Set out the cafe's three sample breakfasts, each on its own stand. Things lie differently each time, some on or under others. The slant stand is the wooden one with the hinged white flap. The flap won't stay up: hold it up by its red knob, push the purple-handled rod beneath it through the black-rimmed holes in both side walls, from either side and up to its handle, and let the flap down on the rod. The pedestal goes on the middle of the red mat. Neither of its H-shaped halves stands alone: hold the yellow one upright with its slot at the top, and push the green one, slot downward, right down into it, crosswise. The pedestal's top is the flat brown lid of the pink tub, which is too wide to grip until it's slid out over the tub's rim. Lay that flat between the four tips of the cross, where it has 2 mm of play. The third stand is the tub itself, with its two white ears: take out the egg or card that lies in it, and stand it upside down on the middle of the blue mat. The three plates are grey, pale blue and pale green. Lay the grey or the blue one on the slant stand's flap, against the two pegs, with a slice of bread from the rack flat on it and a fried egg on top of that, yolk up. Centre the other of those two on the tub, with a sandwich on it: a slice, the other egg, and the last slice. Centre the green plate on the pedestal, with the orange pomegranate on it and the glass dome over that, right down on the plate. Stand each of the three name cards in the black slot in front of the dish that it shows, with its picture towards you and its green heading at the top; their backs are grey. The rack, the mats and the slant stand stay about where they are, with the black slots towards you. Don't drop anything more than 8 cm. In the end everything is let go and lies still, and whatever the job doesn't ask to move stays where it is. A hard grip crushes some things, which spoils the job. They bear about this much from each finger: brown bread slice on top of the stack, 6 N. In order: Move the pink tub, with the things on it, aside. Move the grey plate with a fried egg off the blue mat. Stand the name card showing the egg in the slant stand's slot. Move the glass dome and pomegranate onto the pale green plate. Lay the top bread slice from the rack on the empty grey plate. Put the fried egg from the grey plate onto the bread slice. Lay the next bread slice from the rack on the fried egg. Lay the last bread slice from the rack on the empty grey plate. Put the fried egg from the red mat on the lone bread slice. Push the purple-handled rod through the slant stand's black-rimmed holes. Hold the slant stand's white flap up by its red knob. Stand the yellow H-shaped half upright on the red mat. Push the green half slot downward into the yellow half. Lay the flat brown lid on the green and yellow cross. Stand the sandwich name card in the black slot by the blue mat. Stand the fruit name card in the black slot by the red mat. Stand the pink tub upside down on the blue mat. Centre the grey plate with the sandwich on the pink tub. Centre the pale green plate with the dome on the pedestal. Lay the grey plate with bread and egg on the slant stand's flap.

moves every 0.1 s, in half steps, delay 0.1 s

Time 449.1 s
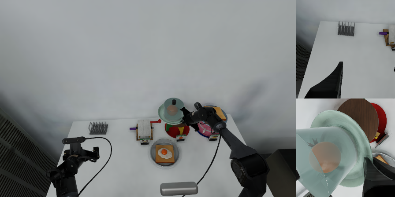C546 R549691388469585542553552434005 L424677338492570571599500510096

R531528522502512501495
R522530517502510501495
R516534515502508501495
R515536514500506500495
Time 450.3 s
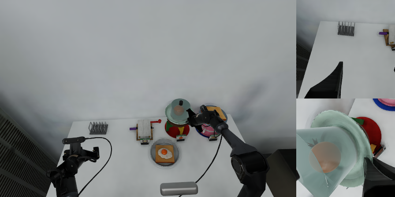C546 R558699393474584547546554429005 L424677338492570571599500510096

R502514504
R500512503
R500512503
R500512503
R500510503
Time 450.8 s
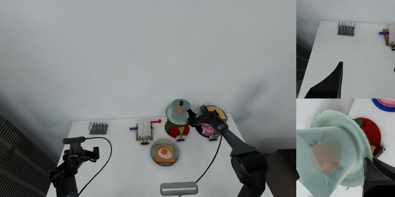C546 R558700393474584547546553429005 L424677338492570571599500510096

R500508503
hold
hold
hold
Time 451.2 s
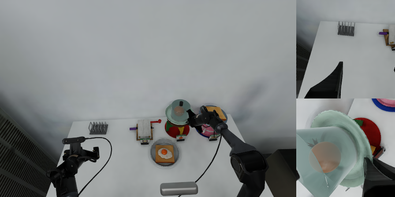C546 R558702394474585547546553429005 L424677338492570571599500510096

hold
R499508502502502501495
R499516502
R499518502
R499518502
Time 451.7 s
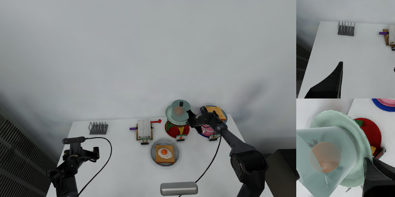C546 R559703394474584547545554429005 L424677338492570571599500510096

R499514502
R499514502
R499514502
R499514502
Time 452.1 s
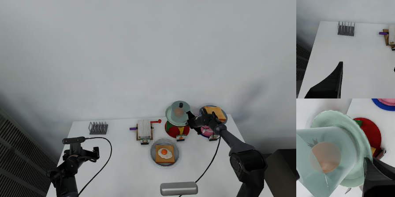C546 R558706394474584547545554429005 L424677338492570571599500510096

R499508502
R500504500
hold
hold
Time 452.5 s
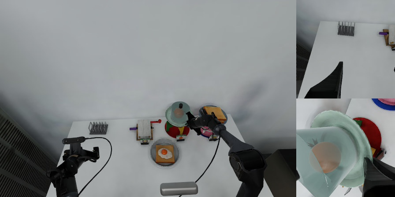C546 R558707394474584547545554429005 L424677338492570571599500510096

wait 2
R500498500499500502517
R500498500499500502517
R498500499499500502512
R499512492
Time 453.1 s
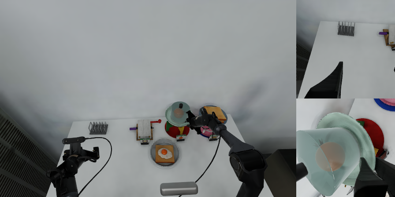C546 R558705395473583550543556430020 L424677338492570571599500510096

R499512492494498498500
R499512492
R499512492
R501510493
R501510493
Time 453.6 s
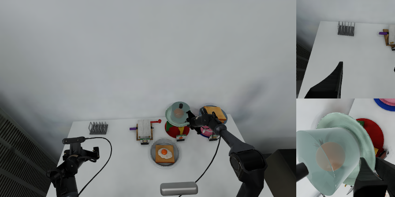C546 R558705395473583549543556429021 L424677338492570571599500510096

R499510494
R499508494
R501508496
R501506498
R501506498
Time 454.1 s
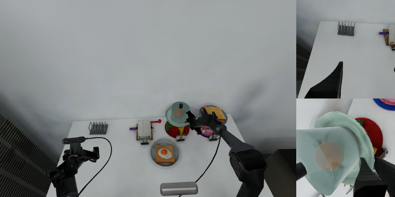C546 R558706395473583548544555429021 L424677338492570571599500510096

R501506498
R500504500
R500504500
hold
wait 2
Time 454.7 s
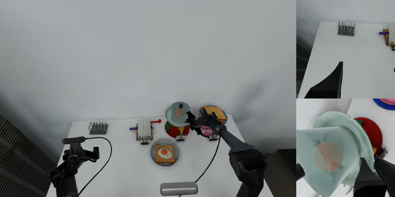C546 R558706395473584548543555429021 L424677338492570571599500510096

hold
R505488491 L529510508493502492477
R510474485 L557522514485504486477
R513464477 L574526519479504481488
R521452470502498497516 L574534522478502480480
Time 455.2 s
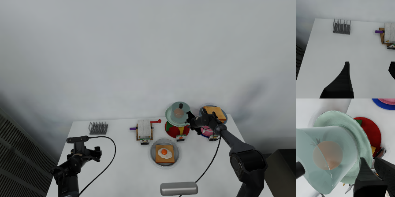C546 R559705393473584547544554429021 L429679339497573568600496508075

R527448465503496492516 L572540521478502480481
R530446462505494491508 L574544519479502481490
R522464472503494492500 L549528513486500489500
R528470471505490487517 L547528514486500489491
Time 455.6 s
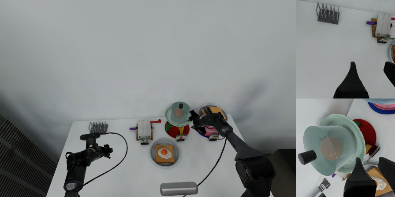C546 R562697389474584548547554430036 L442687342507582557599486508056

R536472464508486481517 L554530519485502486491
R543466458510484475509 L567540522482504484495
R532474469506488482500 L548528517489502489500
R532476469508486481509 L551528519490502487490
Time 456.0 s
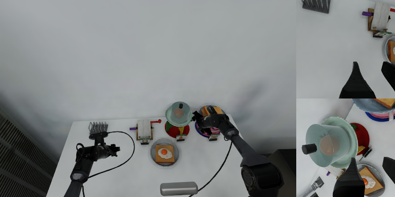C546 R567692384479584550556552436053 L450693344514587548598480508047

R536478464509484479509 L558530523490502484490
R543474458510482475505 L572540525486502482495
R546472454510482475518 L576544526485502480485
R546474454511482473518 L576544526482502481485
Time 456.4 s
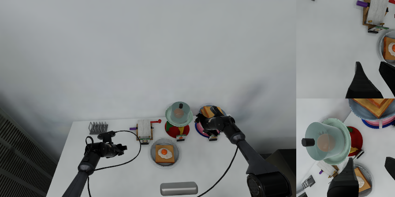C546 R572688379484584552567548443066 L459700346521589540596473509035

R546476454511480473509 L575544528484502482492
R544478456511480473509 L576544526485502480500
R544478456511480473509 L576546526485502480500
R544480456511480473505 L576546526485504480500
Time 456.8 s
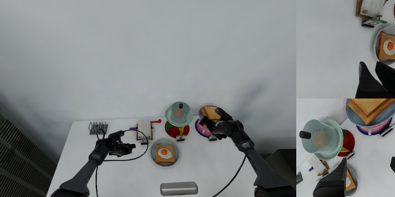C546 R579684372490583556578541453085 L471709350531591529593465512024

R544480456509480472509 L576546526486504482500
R544482456509480472509 L577546525486506482500
R543482455509482472505 L576546523487506485500
R543484455510482475500 L574548522487506485500
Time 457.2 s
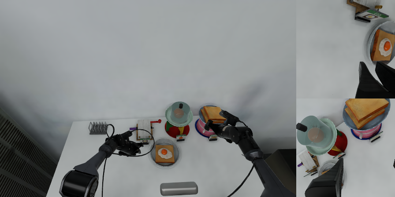C546 R586680365495580559588532464095 L483718353540590519589457515024

R542484456510482475500 L574550522488504486500
R542486456510480475500 L571552523488504486500
R523490470508486483500 L549532515493504489500
R526492467508484483500 L528512509499502494500
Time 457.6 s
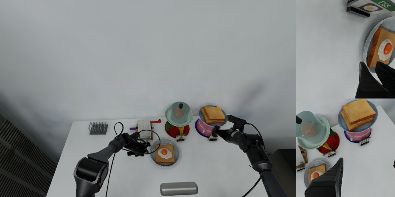C546 R593677358501578563595520474095 L494727356547588510586452518024

R528492464509484482500 L513498505
R532492462509482479500 L508496506
R520494475507486485500 L506496505
R513498480507488488500 L506496505
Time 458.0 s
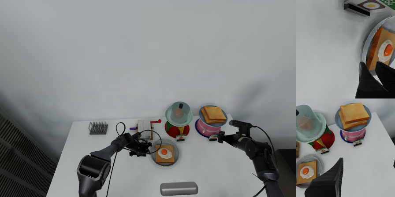C546 R598676353504575566598510482095 L495728356548587509585451518024

R512502481506490489500 L506496502
R513502480507490491500 L504498501
R512498484507492491500
R510498487508492493500
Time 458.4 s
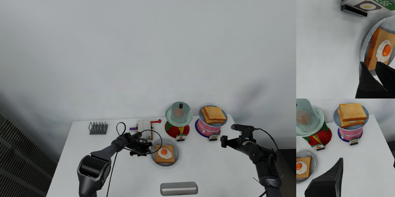C546 R601677349505574567599504488095 L496728356549587510585450517024

R510496490508494493500
R509498492508494493500
R507498491508494493500
R505496494507496495500
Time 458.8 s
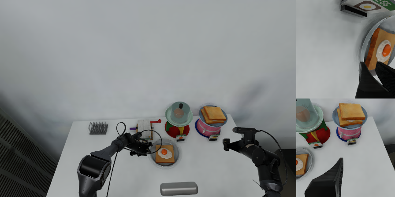C546 R603677347506572569600500492095 L496728357549587510585450517024

R501494498507498498500
R499496502
R499496502
R499496502
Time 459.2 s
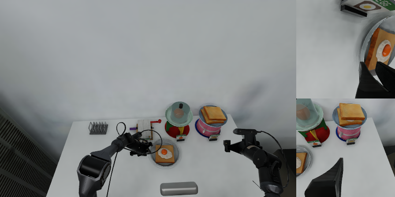C546 R604677347506572569600498493095 L496728357549587510585450517024

R499494502
R499496502
hold
hold
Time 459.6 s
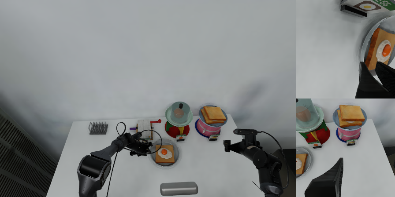C546 R604677347506570571600499493095 L496728356549587510585450517024

hold
hold
L508518503
L515532504
L518536504
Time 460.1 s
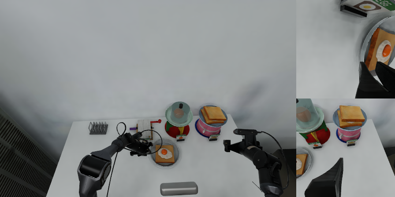C546 R604677347506570571600499493095 L497729357549587510585450517024

L516534502
L513530503
L510526503
L509522502
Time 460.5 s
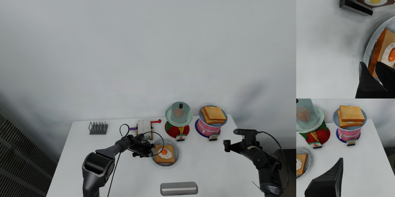C546 R604677347506570571600499493095 L500734357549587510585450517024

L507516501
L509514502
L509514502
L509516502
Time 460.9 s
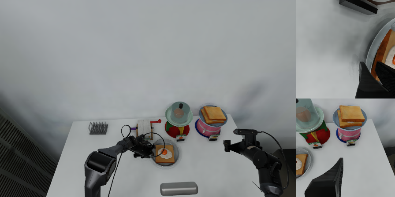C546 R604677347506570571600499493095 L501737357549587510585450517024

L506512502
L502508501
L500504500
hold
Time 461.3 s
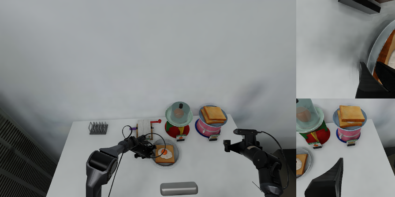C546 R604677347506570571600499493095 L502738358549587510585450517024

hold
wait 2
L500502500498500499477
L500502500498500499477
L500502500498500499491
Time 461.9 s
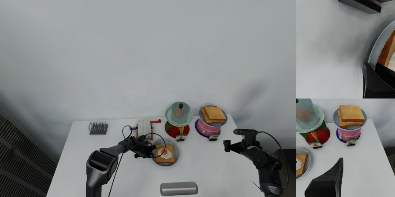C546 R604677347506570571600499493095 L502739358549587510585450517008

hold
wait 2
L498488499
L498476499
L498450499
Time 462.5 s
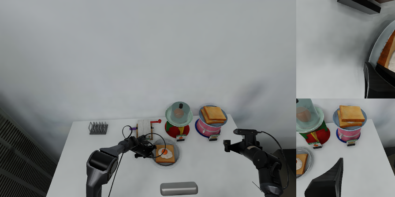C546 R604677347506570571600499493095 L502739358549587510585450517006

L498426499
L500432500
L500452503
L499474502
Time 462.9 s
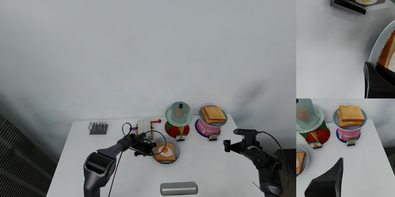C546 R604677347506570571600499493095 L502732358549587509585450518006

L500482500
L499482502
L499482502
L499484502
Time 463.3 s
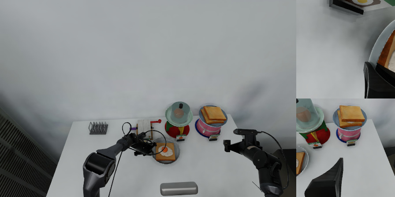C546 R604677347506570571600499493095 L502731358549587509585451517006

L500490503
L500494503
hold
hold
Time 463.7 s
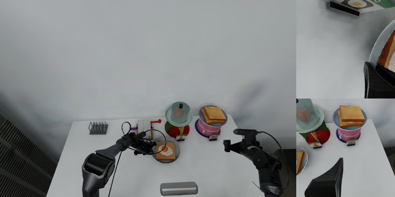C546 R604677347506570571600499493095 L502729358549587510585450517006

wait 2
L487472495503498500496
L470444489504496501496
L456426491506492499496
L449426493506490499496
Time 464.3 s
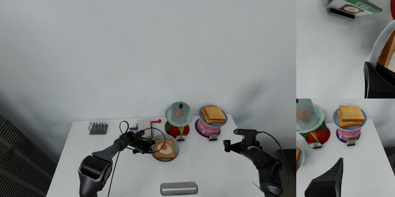C546 R604677347506570571600499493095 L500723358549586513585449516006

L442436506507488501496
L439442516510486500496
L437456532513484500496
L439464546514482498496
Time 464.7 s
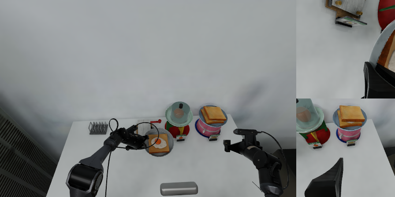C546 R604677347506570571600499493095 L491711360549585521583448519006

L458478538511486499496
L462486549514486498496
L459488562517486498496
L470492555514488498496
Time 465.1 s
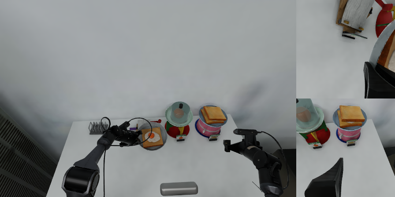C546 R604677347506570571600499493095 L482707366547583529581446523006

L465502567515486497496
L465516574515484497496
L474518563512486497496
L474526569511486499496
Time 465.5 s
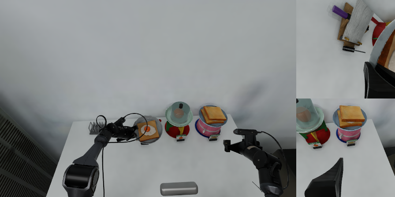C546 R604677347506570571600499493095 L477706375546580539578443524006

L478532574513486500496
L482528562511488499496
L484536559510488500496
L488536557508490499496
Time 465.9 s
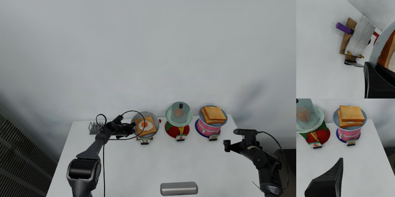C546 R604677347506570571600499493095 L474710384544577546577441526006

L491538557508492499496
L492530542506492499496
L496528535506494499496
L498526532504494501496
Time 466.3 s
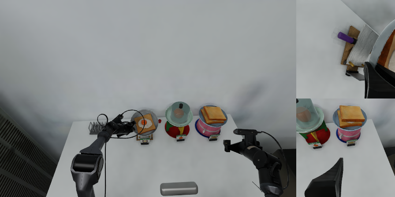C546 R604677347506570571600499493095 L473715391543576549575440527006

L499526530
L500526526
L500524523
L501522521503496500496
